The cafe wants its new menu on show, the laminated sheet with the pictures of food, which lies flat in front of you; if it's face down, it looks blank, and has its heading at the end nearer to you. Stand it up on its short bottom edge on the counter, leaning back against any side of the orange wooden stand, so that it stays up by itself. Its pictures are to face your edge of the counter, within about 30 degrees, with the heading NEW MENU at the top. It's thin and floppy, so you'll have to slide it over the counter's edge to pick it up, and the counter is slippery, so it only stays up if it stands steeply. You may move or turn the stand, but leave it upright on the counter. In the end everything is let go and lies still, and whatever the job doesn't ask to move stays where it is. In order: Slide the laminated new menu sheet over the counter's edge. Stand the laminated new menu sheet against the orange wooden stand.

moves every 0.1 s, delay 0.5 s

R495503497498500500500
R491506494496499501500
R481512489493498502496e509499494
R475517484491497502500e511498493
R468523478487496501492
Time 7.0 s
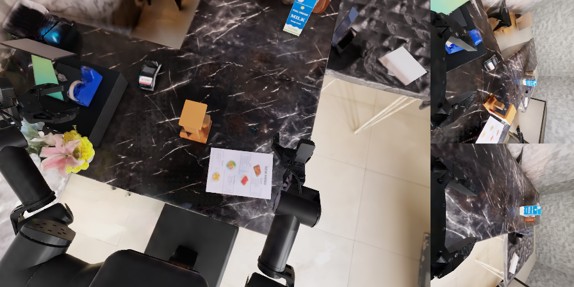C578 R580721307522556580596501473103e535683178 L379687336563557552563502422103e378674231

R461527475484495502493
R456527476485495503492
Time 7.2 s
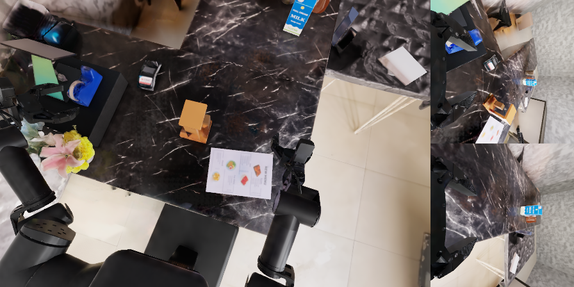C578 R578723306522559578596501473103e536683178 L379687336563557552563502422103e378674231

R457526476485496503495
R457528476486496503500e498500505
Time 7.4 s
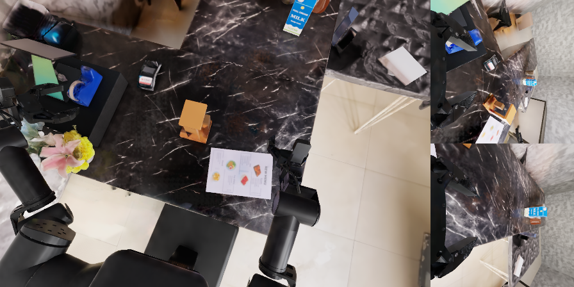C578 R573726303519564574597501474101e537682177 L379687336563557552563502422103e378674231

R459528478487496502500e500499504
R470530479489496501500
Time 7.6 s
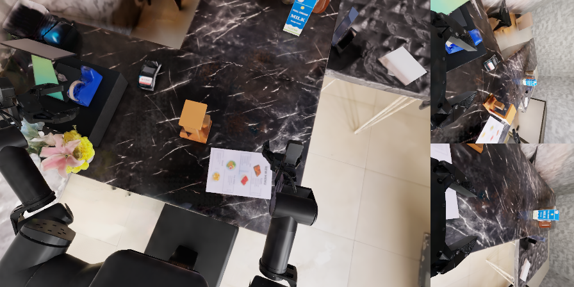C578 R565732298516573566597500477096e536682177 L379687336563557552563502422103e378674231

R472529484491497502500
R481526487494498501500
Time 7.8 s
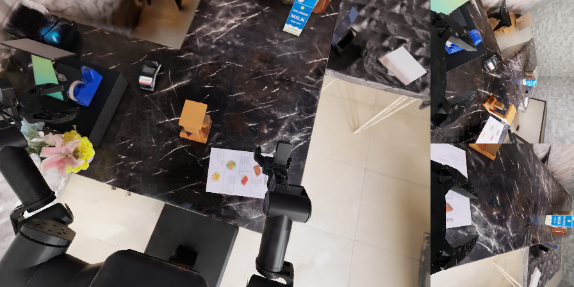C578 R556739292512581558598500480092e535683178 L379687336563557552563502422103e378674231

R486522491496499500500
R494516495e509498499
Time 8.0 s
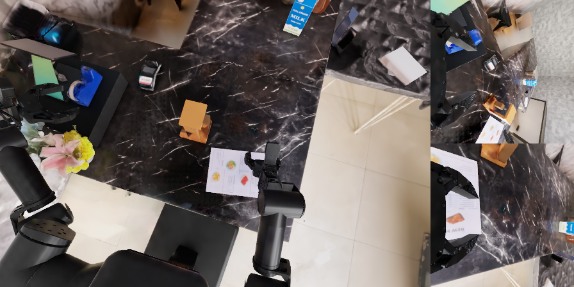C578 R548744288509586550598500483092e534683179 L379687336563557552563502422103e378674231

R496511498e514497500
R506505500
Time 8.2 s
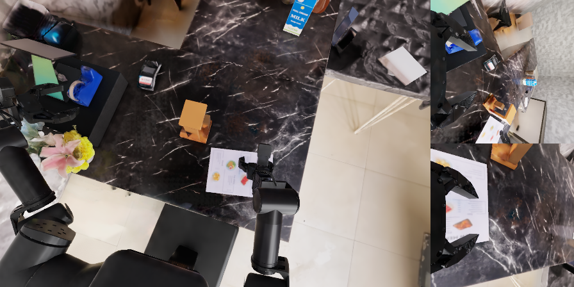C578 R542750285507589545599500485092e533683180 L379687336563557552563502422103e378674231

R502501500
hold
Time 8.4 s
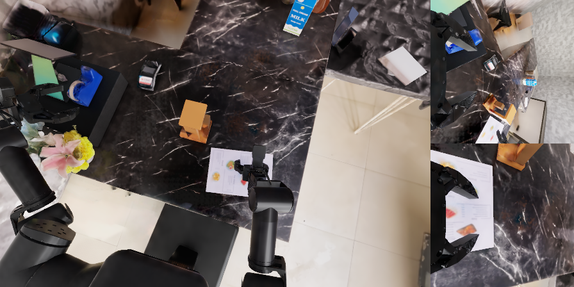C578 R540754283506590543599500485092e532683180 L379687336563557552563502422103e378674231

hold
hold
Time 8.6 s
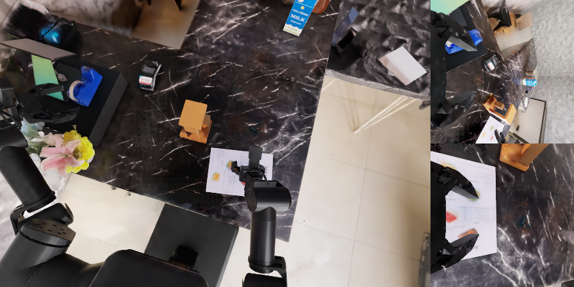C578 R538757282506591542599500485092e534683180 L379687336563557552563502422103e378674231

hold
R500502501
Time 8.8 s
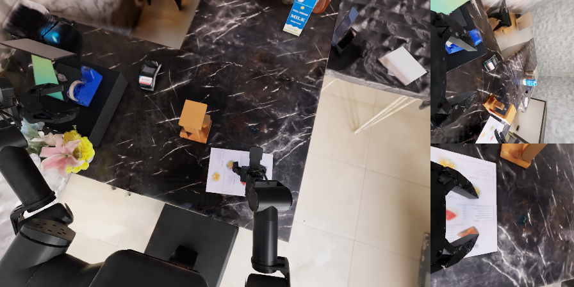C578 R539757282506591542599500486092e535682180 L379687336563557552563502422103e378674231

R500506502
R501508501
R501508500e513497501
R501506500e512497500
R504505499
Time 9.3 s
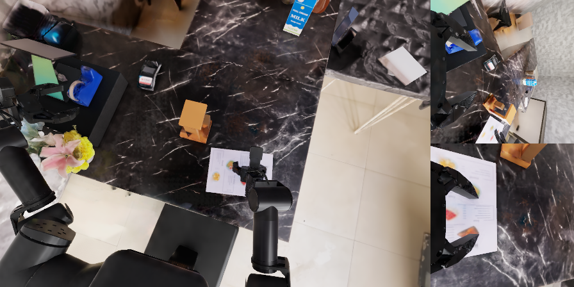C578 R539757283506590542599500486092e535682180 L379687336563557552563502422103e378674231

R500504500
R500505500
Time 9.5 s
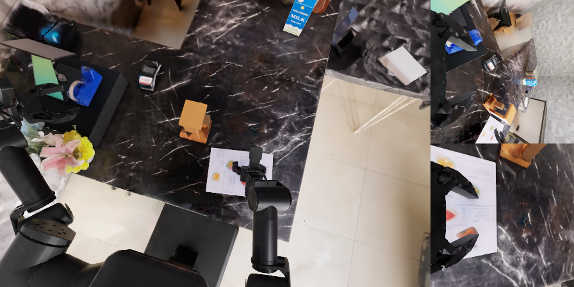C578 R539759283506591542599500486092e536682180 L379687336563557552563502422103e378674231

R500503500
R501502500
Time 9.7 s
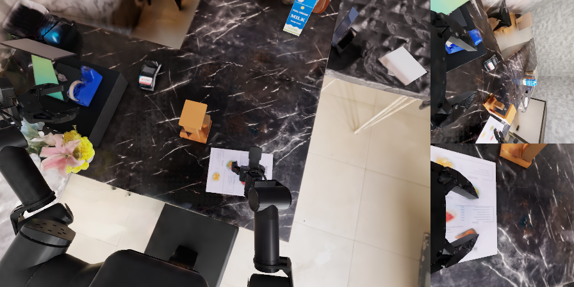C578 R539760283506591542599500485092e538682180 L379687336563557552563502422103e378674231

R501503500
R500505500
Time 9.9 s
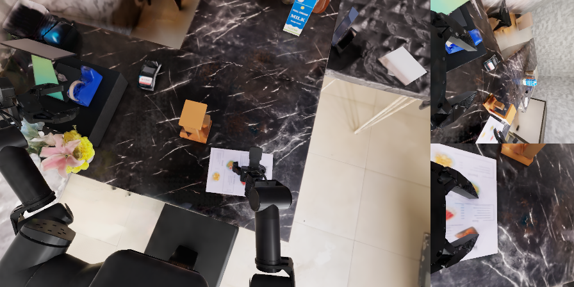C578 R539761283506590542599500486092e538682180 L379687336563557552563502422103e378674231

R500506499
R500507497
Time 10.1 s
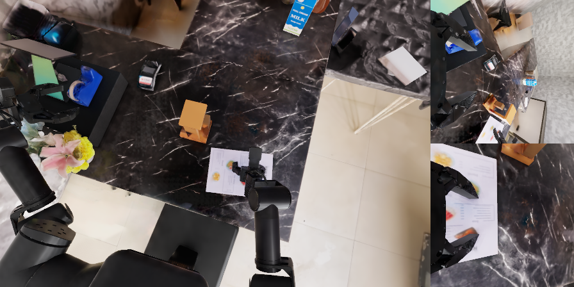C578 R539762283506591542599500486092e538682180 L379687336563557552563502422103e378674231

R500507496
R500507495
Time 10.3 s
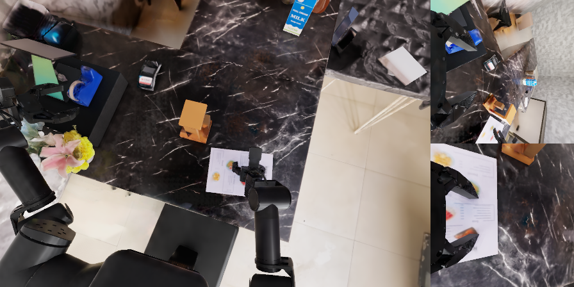C578 R539762283506590542599500486092e538682180 L379687336563557552563502422103e378674231

R500507494
R500507494
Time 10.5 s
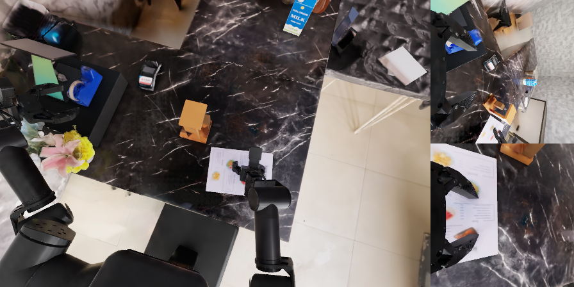C578 R539762284506590543599500485092e538682180 L379687336563557552563502422103e378674231

R500507494
R500507494
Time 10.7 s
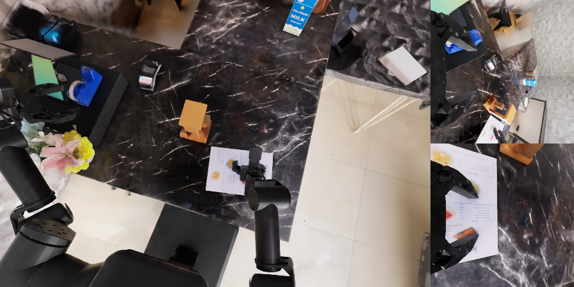C578 R539762284506590543599500485093e538682180 L379687336563557552563502422103e378674231

R495507488498500501500
R491507483
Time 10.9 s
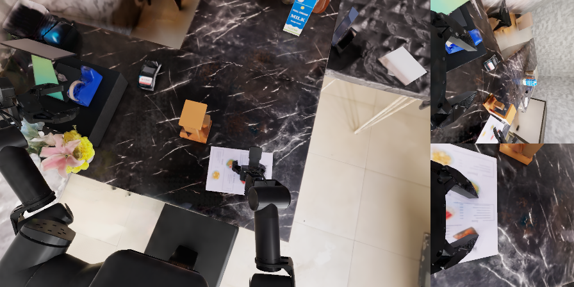C578 R539762285506590544599500485094e538682180 L379687336563557552563502422103e378674231

R481508474498502501500
R474509467498503501500
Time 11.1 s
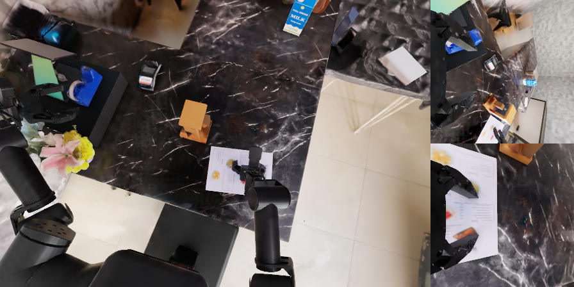C578 R539762285506590544599500485094e538682180 L379687336563557552563502422103e378674231

R476511471497502502500e494503480
R477511471497502501500e496501480
R475510466497502500500
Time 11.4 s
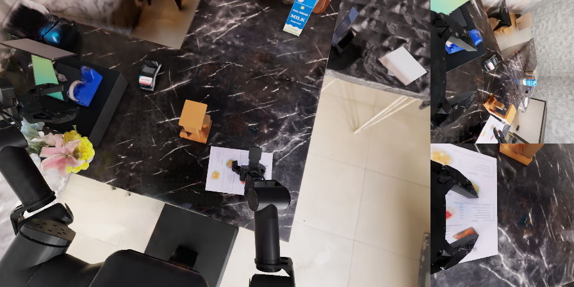C578 R538762284506590544599501485094e537682178 L379687336563557552563502422103e378674231

R472511465497502501500
R471512465496502502500
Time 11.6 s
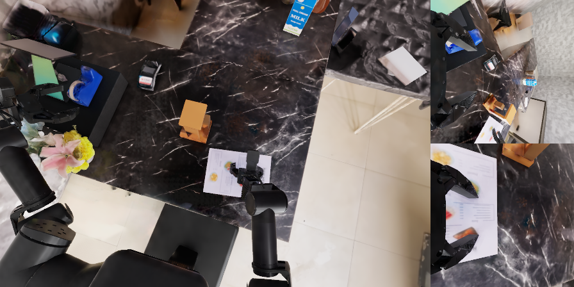C578 R534762279508589545598500482094e535683175 L379687336563557552563502422103e378674231

R470512463496502501500e492499475
R471512464496501501500e497498477
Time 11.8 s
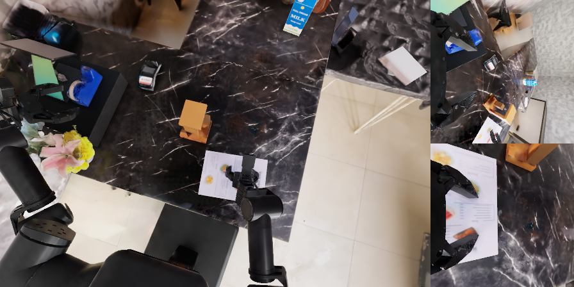C578 R531762277509589545598501480094e533683171 L379687336563557552563502422103e378674231

R472511463496501501500
R470510461496502501495
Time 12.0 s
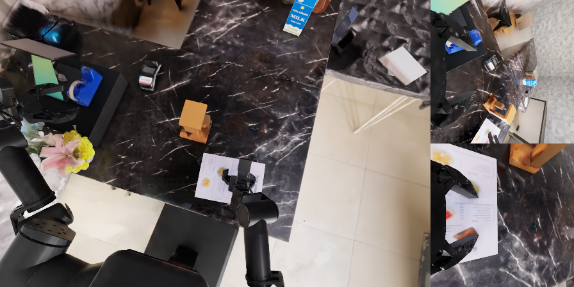C578 R526762272510589545597501478094e531684166 L379687336563557552563502422103e378674231

R471510463496501502505
R474510467497501502500e500496482
